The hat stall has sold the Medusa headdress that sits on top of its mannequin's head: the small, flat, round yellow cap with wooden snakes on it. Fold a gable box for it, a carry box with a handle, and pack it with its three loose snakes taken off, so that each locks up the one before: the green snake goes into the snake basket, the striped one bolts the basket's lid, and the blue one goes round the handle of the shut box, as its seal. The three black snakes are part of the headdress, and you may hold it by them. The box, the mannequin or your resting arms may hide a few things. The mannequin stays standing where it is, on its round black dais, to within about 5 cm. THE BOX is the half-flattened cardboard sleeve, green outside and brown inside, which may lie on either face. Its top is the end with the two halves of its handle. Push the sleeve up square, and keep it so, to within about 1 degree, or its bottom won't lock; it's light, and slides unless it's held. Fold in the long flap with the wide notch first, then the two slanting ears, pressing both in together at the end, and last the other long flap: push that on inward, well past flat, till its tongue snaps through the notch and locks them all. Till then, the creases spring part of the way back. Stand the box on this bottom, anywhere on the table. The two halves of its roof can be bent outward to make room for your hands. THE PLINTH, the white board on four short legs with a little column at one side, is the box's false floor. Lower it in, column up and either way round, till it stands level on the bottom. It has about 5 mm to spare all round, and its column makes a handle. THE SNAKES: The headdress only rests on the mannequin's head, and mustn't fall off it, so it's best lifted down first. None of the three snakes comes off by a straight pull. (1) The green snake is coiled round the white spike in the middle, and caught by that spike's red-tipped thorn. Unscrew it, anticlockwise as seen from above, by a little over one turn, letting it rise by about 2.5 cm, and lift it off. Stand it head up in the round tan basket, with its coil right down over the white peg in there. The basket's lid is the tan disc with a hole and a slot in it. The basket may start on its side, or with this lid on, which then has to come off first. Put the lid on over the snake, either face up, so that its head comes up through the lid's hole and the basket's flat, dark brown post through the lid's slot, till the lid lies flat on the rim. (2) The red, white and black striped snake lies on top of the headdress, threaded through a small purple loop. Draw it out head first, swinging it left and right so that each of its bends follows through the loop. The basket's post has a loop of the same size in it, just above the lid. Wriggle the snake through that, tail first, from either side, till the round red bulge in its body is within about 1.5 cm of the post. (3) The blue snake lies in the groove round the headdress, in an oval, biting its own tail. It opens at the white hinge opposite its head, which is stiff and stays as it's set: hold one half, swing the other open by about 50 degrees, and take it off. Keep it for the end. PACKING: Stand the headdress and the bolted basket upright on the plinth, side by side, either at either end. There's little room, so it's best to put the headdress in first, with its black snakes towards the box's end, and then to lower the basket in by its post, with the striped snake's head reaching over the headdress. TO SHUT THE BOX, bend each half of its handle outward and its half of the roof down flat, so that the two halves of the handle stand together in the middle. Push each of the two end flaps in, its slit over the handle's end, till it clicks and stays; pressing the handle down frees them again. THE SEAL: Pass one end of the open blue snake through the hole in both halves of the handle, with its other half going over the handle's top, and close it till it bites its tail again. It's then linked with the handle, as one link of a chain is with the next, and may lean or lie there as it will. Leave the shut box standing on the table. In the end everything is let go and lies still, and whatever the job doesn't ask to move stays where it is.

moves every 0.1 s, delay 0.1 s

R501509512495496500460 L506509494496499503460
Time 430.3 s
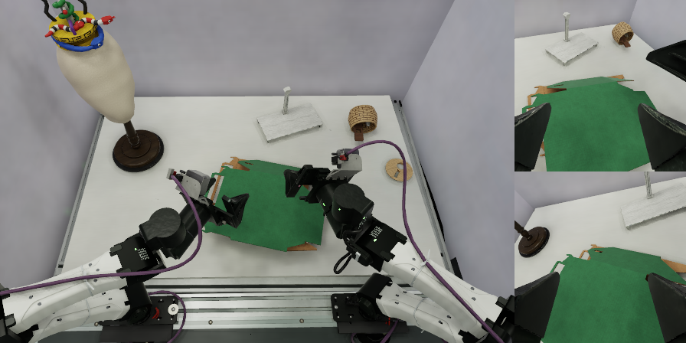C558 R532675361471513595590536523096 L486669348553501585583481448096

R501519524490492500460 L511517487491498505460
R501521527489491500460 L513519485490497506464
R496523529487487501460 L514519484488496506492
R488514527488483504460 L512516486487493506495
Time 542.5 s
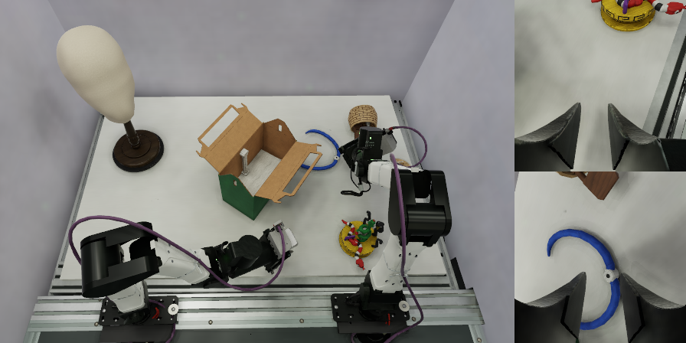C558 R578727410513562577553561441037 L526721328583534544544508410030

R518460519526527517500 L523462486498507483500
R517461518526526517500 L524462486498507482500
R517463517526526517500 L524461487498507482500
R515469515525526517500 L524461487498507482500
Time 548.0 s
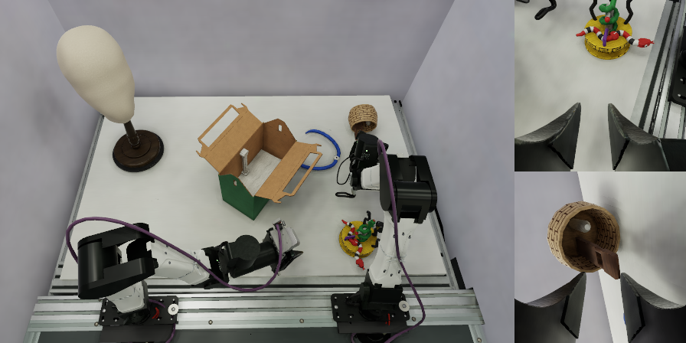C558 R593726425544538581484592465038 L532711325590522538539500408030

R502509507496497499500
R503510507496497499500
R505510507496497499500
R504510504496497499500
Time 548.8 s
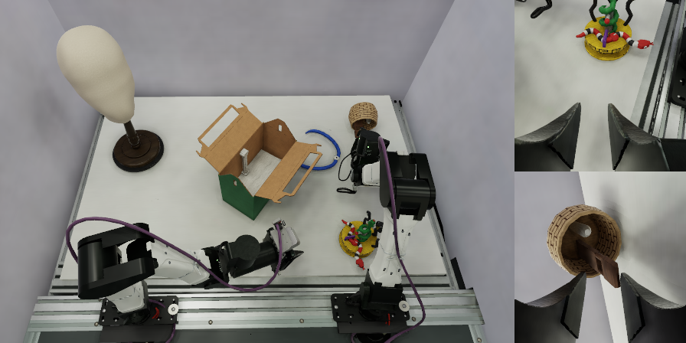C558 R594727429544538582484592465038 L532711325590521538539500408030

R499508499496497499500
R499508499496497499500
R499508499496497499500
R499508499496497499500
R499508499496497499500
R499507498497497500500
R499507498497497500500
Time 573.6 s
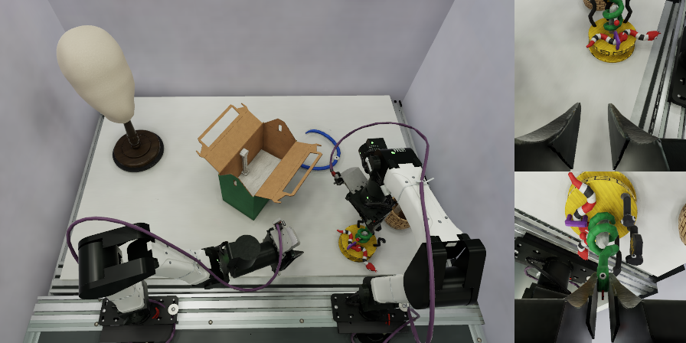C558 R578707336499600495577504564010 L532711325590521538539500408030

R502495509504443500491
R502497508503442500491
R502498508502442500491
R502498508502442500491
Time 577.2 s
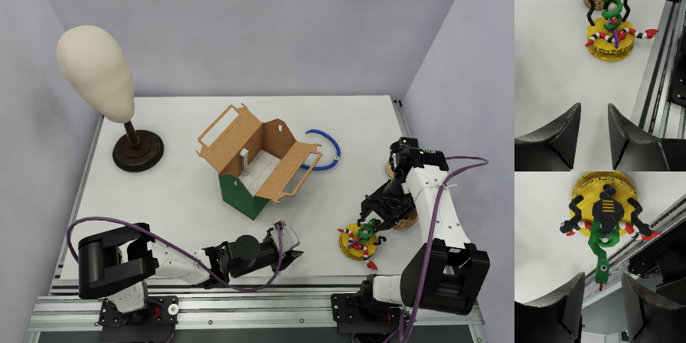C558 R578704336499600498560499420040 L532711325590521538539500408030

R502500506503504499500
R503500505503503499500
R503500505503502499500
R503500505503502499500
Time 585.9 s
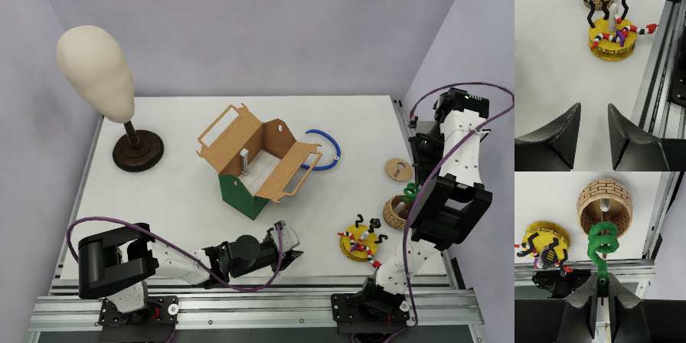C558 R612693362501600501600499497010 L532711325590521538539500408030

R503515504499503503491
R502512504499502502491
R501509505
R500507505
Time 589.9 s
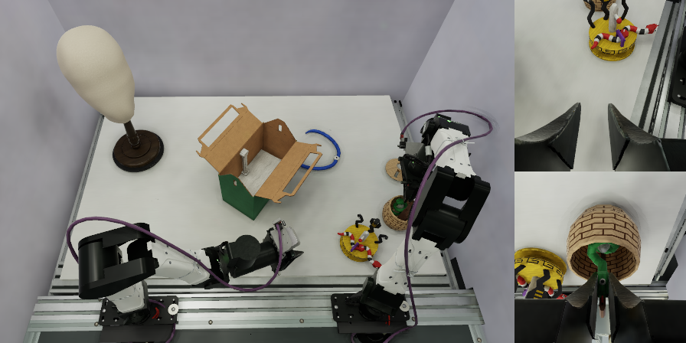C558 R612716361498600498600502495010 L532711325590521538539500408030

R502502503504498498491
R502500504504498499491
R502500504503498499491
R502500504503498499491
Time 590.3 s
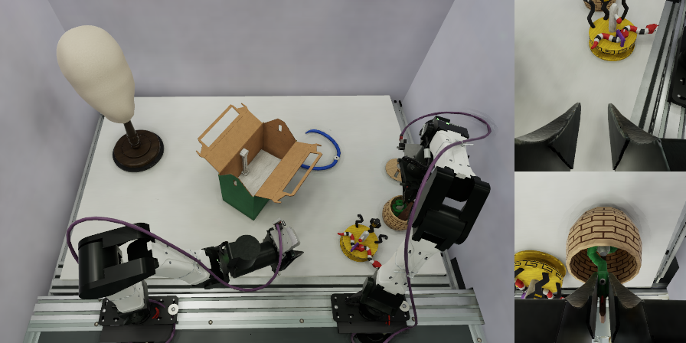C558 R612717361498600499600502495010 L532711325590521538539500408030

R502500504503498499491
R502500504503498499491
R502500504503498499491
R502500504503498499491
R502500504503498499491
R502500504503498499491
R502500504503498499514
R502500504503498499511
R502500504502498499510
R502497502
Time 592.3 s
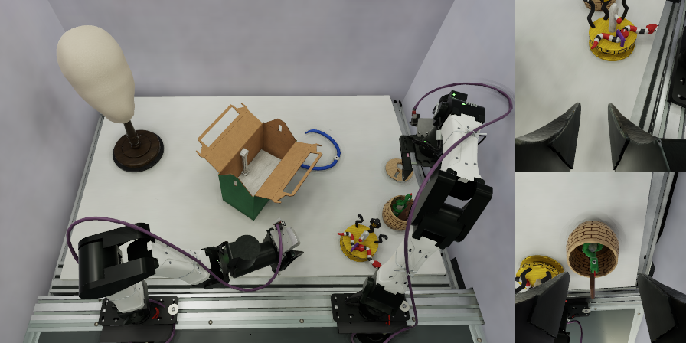C558 R617702372503599512600498496080 L532711325590521538539500408030

R507506540507496502500
R508501544511496501500
R510501550514496500500
R511504552514495499500
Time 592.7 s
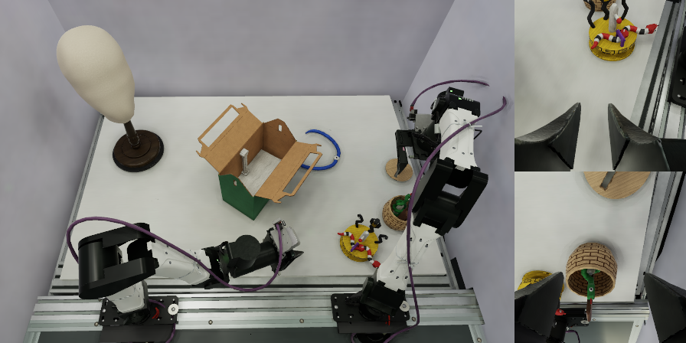C558 R619707382499599515600501497088 L532711325590521538539500408030

R511506551514495499500
R510515545512495499500
R508521538511496499500
R506524533510497499500
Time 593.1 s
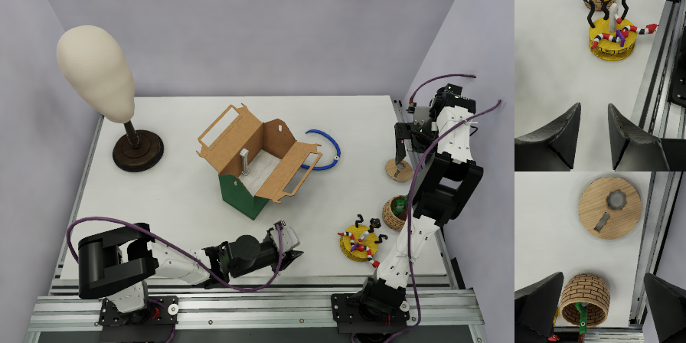C558 R622713393498597523600502500088 L532711325590521538539500408030

R504518525508497498500
R502520517506497499500
R501519512504498499500
R500518510504498499500
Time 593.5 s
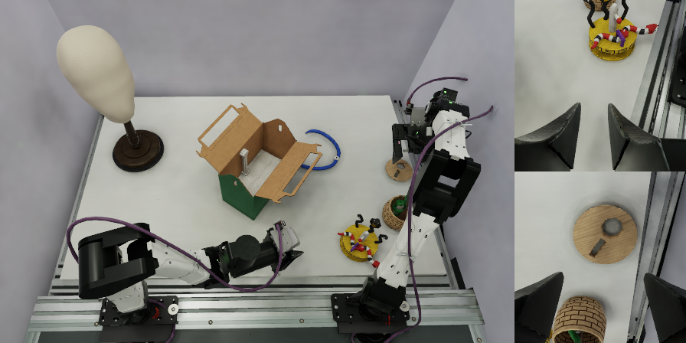C558 R623720398498596528600502500088 L532711325590521538539500408030

R501515509503498499500
R501513509503498499500
R501510509503498499500
R500510508503498499500
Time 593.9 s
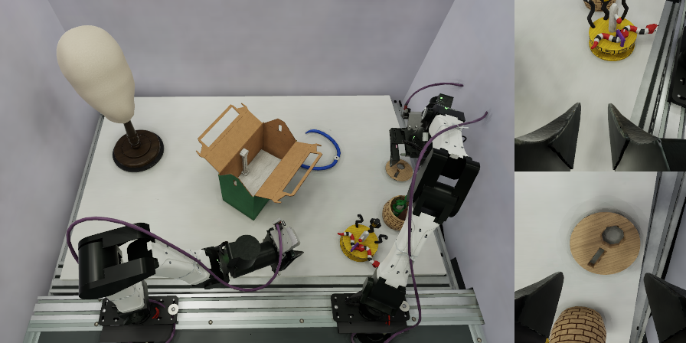C558 R623725399498596529600502501088 L532711325590521538539500408030

R500510507502498499500
R500510506502498499500
R500509506502498499500
R500507505
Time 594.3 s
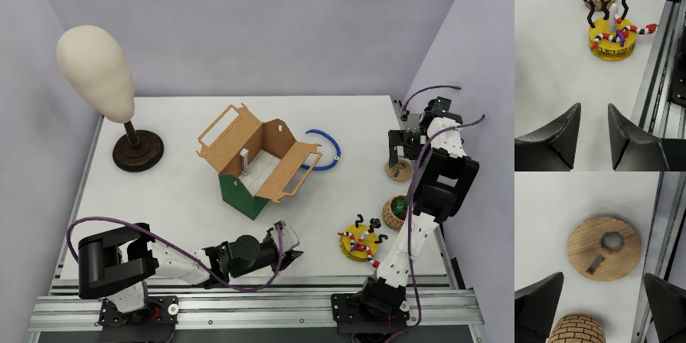C558 R623728399498596529600502501088 L532711325590521538539500408030

R500503506
R500501506
R500500505
R499501505
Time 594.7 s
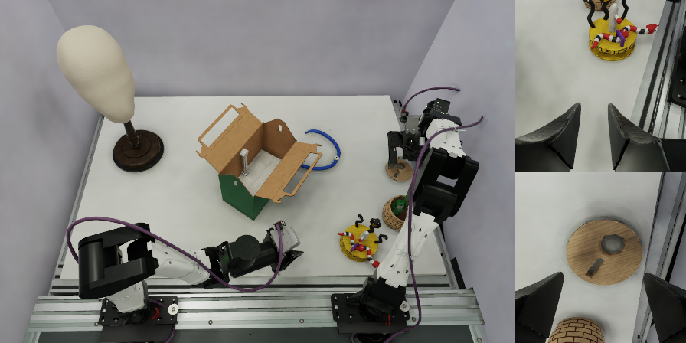C558 R623729399499595530600501501088 L532711325590521538539500408030

R499501504
R499501504
R499501504
R499501504
R499500504
R499501504
R499501504
R499501504
R499501504
R499501504
R499500504
R499500503
R500498503
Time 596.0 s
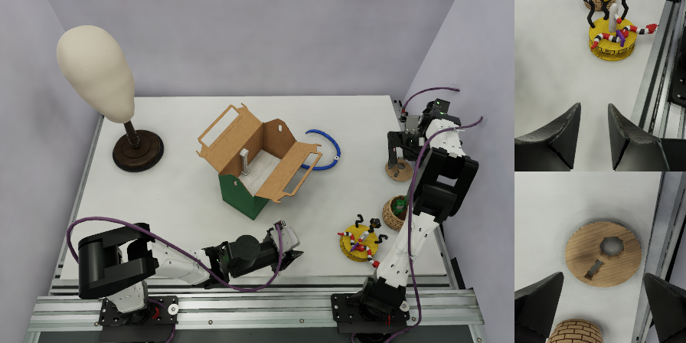C558 R624730399499595530600501501088 L532711325590521538539500408030

R500498502
R500498502
R500498502
R500498502
R500498502
R500498502
R500498502
R499501503499499500509
R499504503497499500509
R499506504496500500507
R499504504496500499500
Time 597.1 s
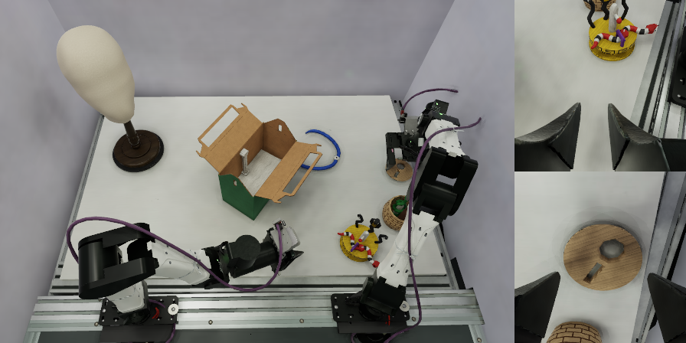C558 R624732400498596529600502502096 L532711325590521538539500408030

R498501504495500499500
R498497503496500498500
R499494503497500498500
R499494499
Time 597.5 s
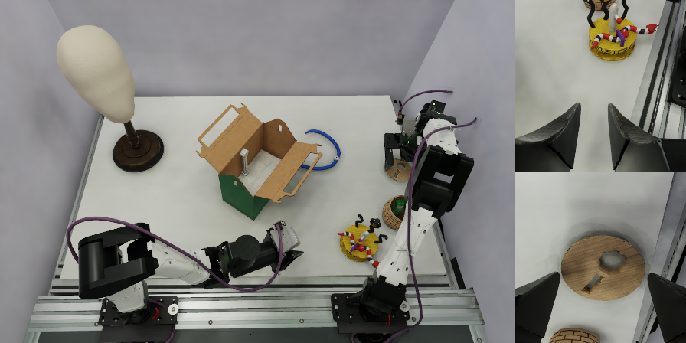C558 R624735401497597525600503502096 L532711325590521538539500408030

R500492499
R501492500
R501492501
R501492501
R501492501
R501492501
R501492501
R501492501
R501492501
R501492501
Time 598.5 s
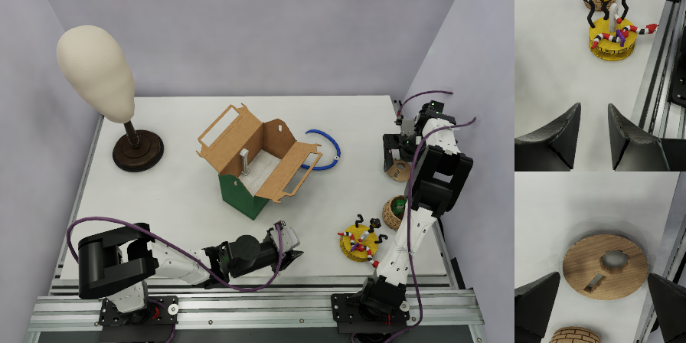C558 R623735400496597524600503503096 L532711325590521538539500408030

R501492502
R500494501
R499497500
hold
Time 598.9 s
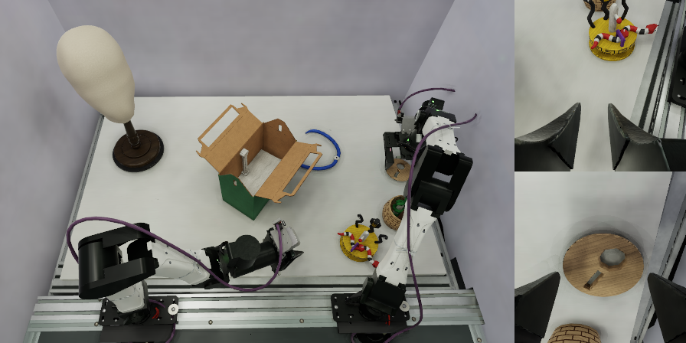C558 R623733401498597524600501503096 L532711325590521538539500408030

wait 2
R499503499
R499506499
R499506499
R499509499
R499512498
R499512498
R499512498
R500509499
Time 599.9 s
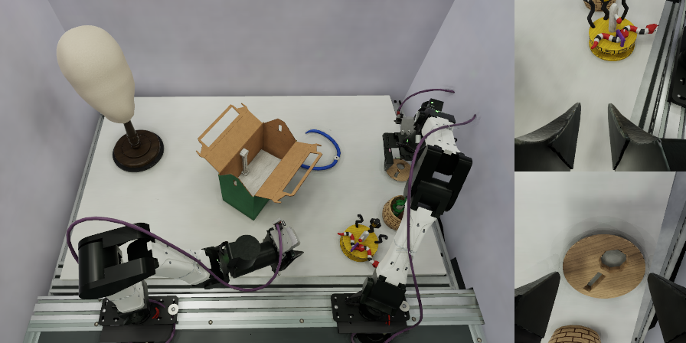C558 R623734401498597524600501503096 L532711325590521538539500408030

R500508499
R500508498
R499508498
R499508498
R499508498
R499508498
R499508498
R499508498
R499508498
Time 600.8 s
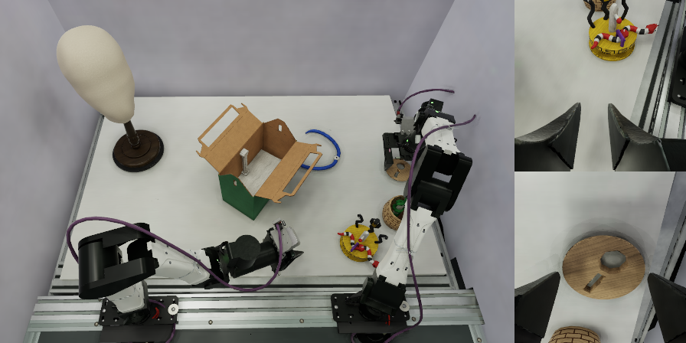C558 R623734401498597524600501503096 L532711325590521538539500408030

R499507498
R499506498
R499506498
R499505498
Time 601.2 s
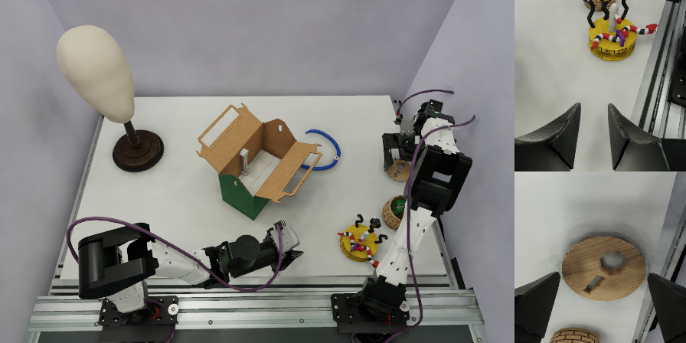C558 R623735401498597524600501503096 L532711325590521538539500408030

R500503500
R500503500
R500503499
R500503499
R500503499
R500503499
R500503499
R500503499
R500502500
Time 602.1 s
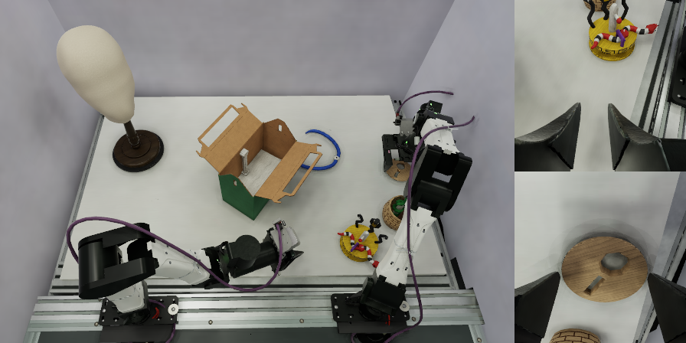C558 R623736401498597524600501503096 L532711325590521538539500408030

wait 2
R500503500
R500504500
R500504500
R500503499
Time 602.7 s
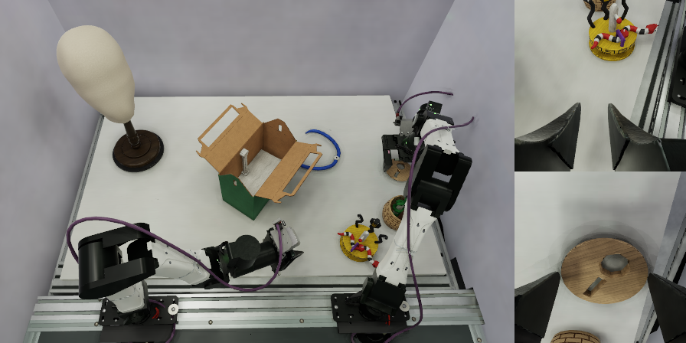C558 R623736401498597524600501502096 L532711325590521538539500408030

R500502499500500500479
R500501499500500500479
R500500500500500500484
R500500500500500500487
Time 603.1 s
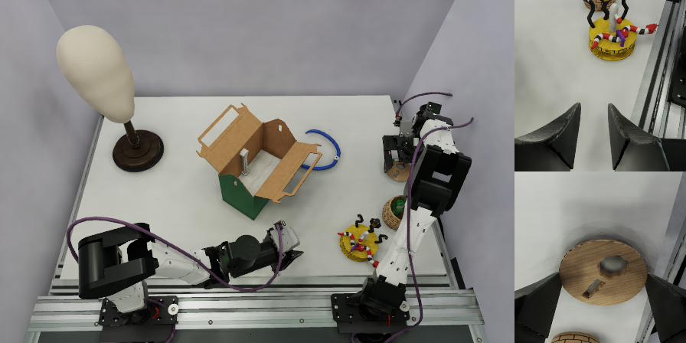C558 R623737401498597524600501502089 L532711325590521538539500408030

R500500500500500500487
R500500500500500500487
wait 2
R500495500
R500489500
R500484500
R500478500
R498456495500499500490
R496435491501498499490
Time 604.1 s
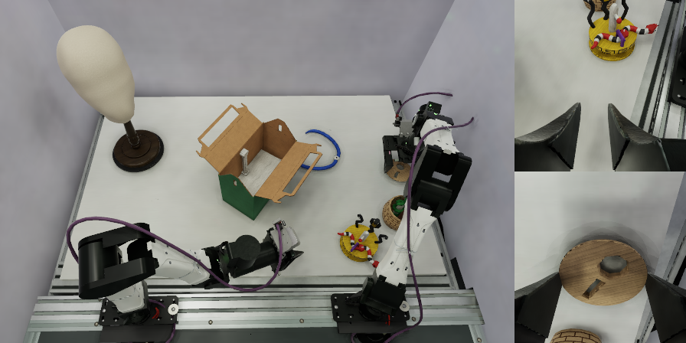C558 R623736400498597522600502502089 L532711325590521538539500408030

R495417485502497499490
R495426487503497499490
R495415485504496498490
R492418474504492498490
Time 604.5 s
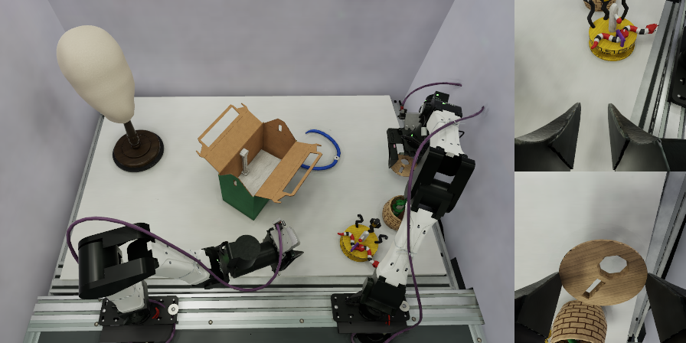C558 R622723398497598521600502502089 L532711325590521538539500408030

R488419461502487499490
R489436464502488499490
R489452459502486500490
R487471455501483501490
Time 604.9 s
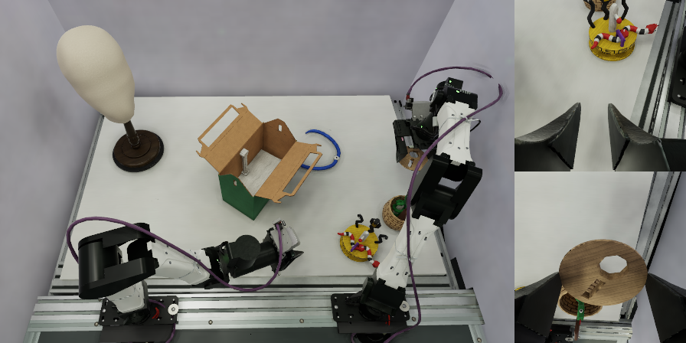C558 R620705391498597523600500510089 L532711325590521538539500408030

R485484448499480502490
R491484462502484501490
R494481466505484500490
R494482466506483500490
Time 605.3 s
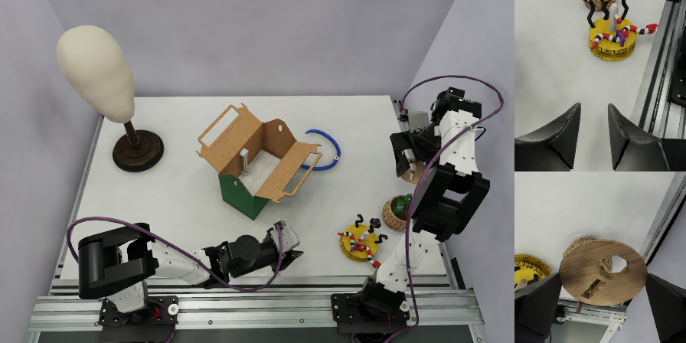C558 R615703378493598518597502524089 L532711325590521538539500408030

R492486462505482501490
R493485468505484501490
R495488476506486500490
R496493481505488500490
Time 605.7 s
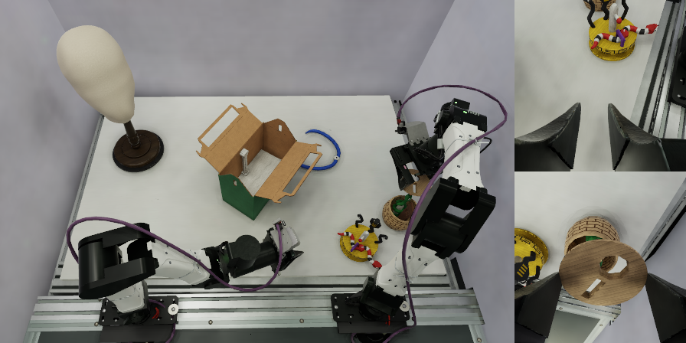C558 R613702367491598518593502536089 L532711325590521538539500408030

R495498482504489501490
R497497486505491501490
R498495489505492501490
R498493491506493501490
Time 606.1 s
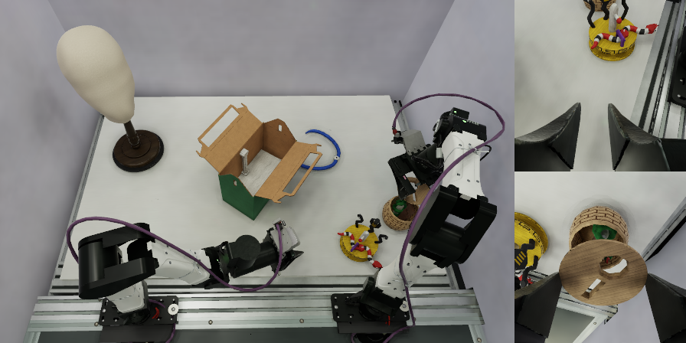C558 R612704362489598516590503544089 L532711325590521538539500408030

R498493492506494501490
R497494491505494501490
R497494491505495501490
R498492493505495501490
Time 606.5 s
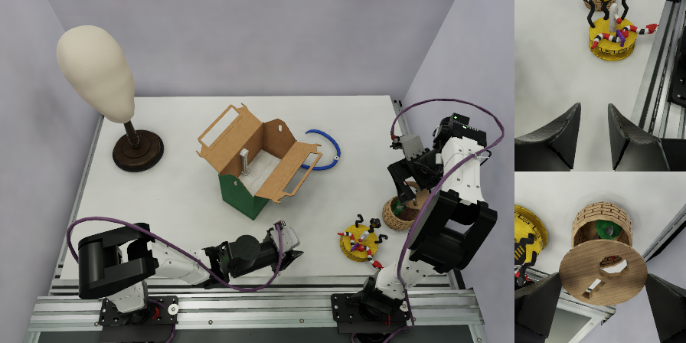C558 R611705359488598516588503548089 L532711325590521538539500408030

R499491496505496501490
R499490498505497501490
R499491499504498501490
R498491498504498501490
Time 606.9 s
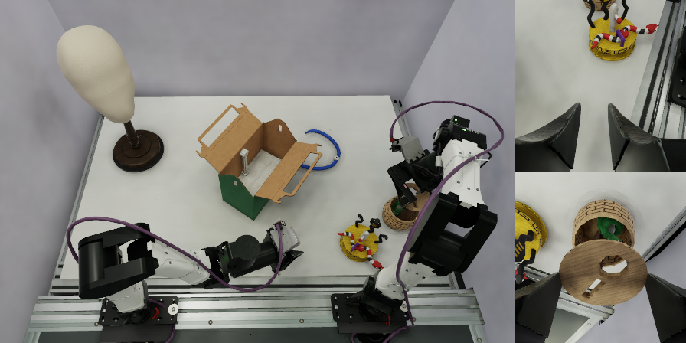C558 R611705358488598517587502549089 L532711325590521538539500408030

R498491498504498501490
R498491498504498502490
R498491498504498501490
R498491498504498501490
R498491498504499501490
R499491498504499501490
R499491498504499501490
R498490498504499501490
R498490498504499501490
R498490498504499501490
R498490498504499501490
R498490498504499502490
R498492498503499502490
R499495498
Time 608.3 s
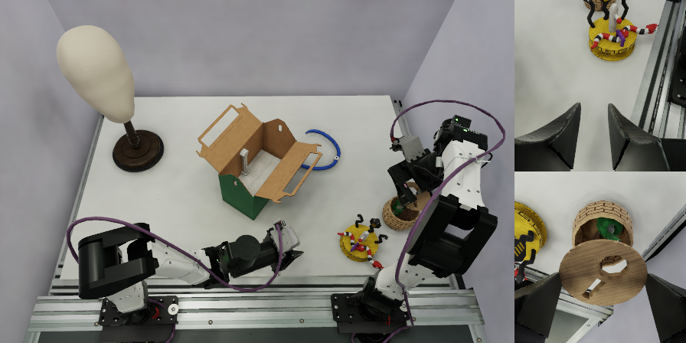C558 R611704359488597519587501550089 L532711325590521538539500408030

R499498498
R499498498
R499499498
R499499498
R499498498
R499498498
R499499498
R499501497500496501490
R500504497500492502490
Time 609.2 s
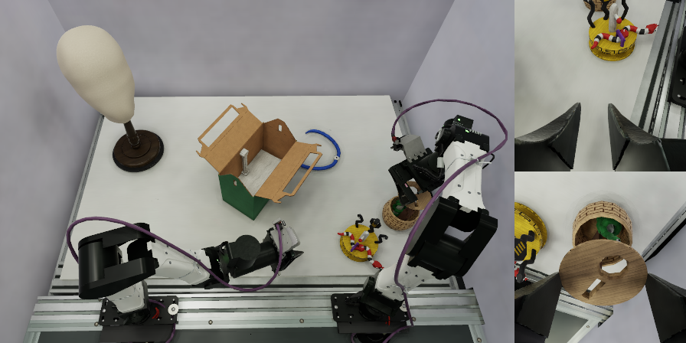C558 R611703359488597520587500550089 L532711325590521538539500408030

R500505497500493502490
R500503498500494502490
R499502498500497502490
R499501499
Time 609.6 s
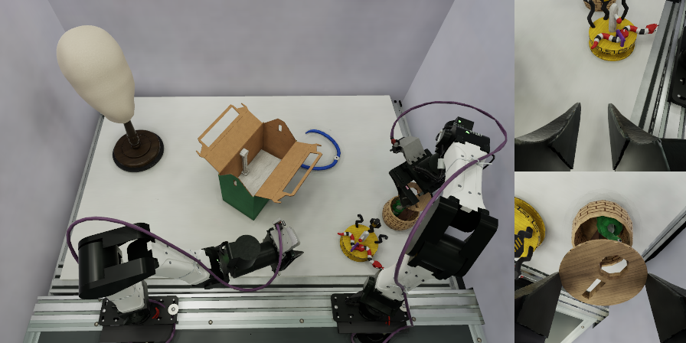C558 R611704358486597520584501554089 L532711325590521538539500408030

R499501499
R499501499
R499501499
R499501499
R499501498
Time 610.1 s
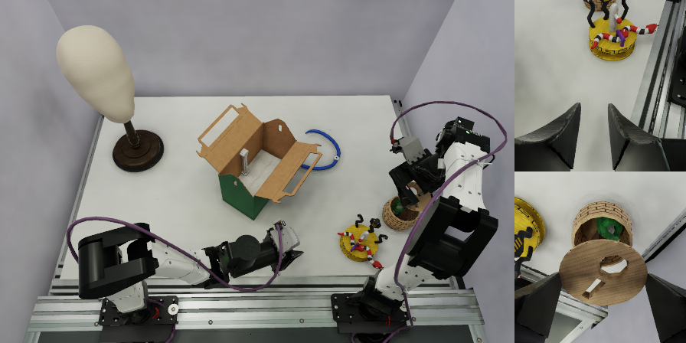C558 R611704358486597520584501555089 L532711325590521538539500408030

R499501498
R499501498
R499501498
R499501498
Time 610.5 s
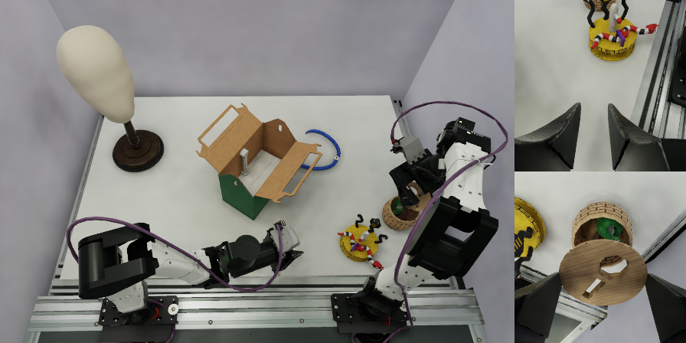C558 R611704358485597520583501555089 L532711325590521538539500408030

R499501498
R499501498
R499501499
hold
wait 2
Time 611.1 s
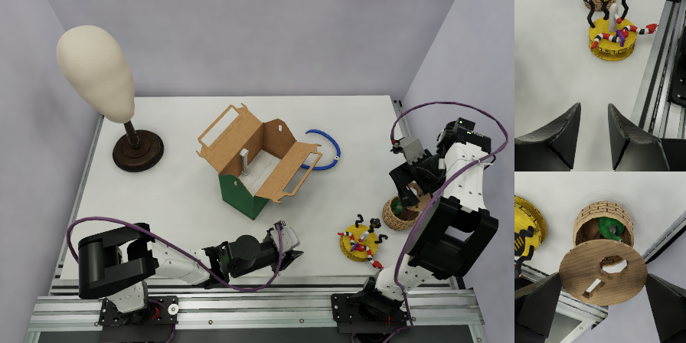C558 R611704358485597520583502555089 L532711325590521538539500408030

R500503500
R500505499499499500490
R500509499
R500511500
R501512502
R503511505
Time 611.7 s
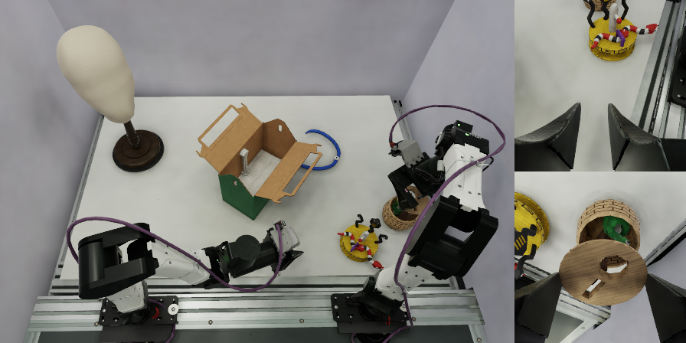C558 R610706356483597517583504556089 L532711325590521538539500408030

R504513506503500498490
R503519507503500498490
R503525507
R504531507
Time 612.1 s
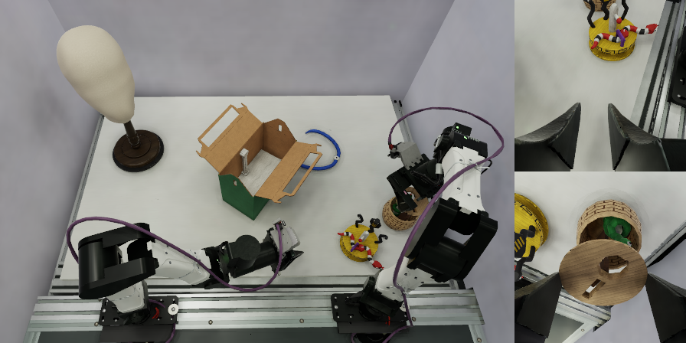C558 R610707356485597520583502556089 L532711325590521538539500408030

R504531507
R504536507
R504539507497500501490
R504541507497500501490
